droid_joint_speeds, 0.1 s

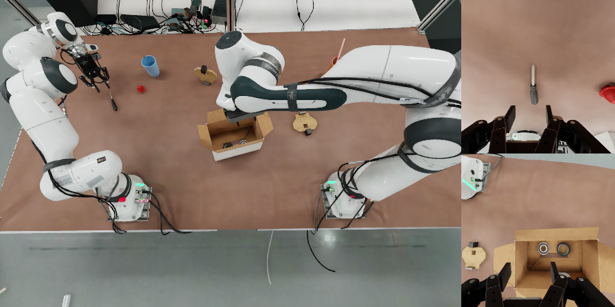R joints 35 7 30 -104 0 98 -128, 219 -46 302, -16 -18 -97, -24 96 -14, 65. L joints 24 54 -8 -65 3 79 -8, 538 710 78, -59 -27 -76, 43 -90 -1, 52. Camera -151 9 1051, 30 1 -95, -1 -100 -1

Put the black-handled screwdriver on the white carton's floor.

[0.00, 0.00, 0.00, 0.00, 0.00, 0.00, 0.00, 0.27, 0.00, -0.03, 0.01, -0.13, -0.01, 0.08, 0.01, 0.41]
